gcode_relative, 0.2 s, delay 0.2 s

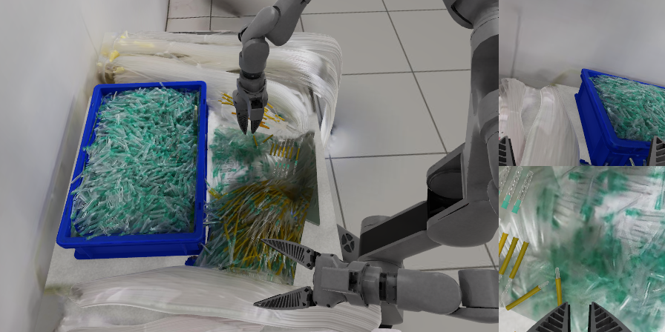R 529 -138 85, 4 2 -100, 91 41 4, 16. L 369 367 254, 94 0 -35, 11 -95 31, 119. Camera 328 649 1068, 14 -55 -83, -97 -25 0

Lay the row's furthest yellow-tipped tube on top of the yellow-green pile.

T1 G91 G1 X-2.3 Y-0.7 Z-6.1 A-0.2 B0.1 C0.1 S15.8
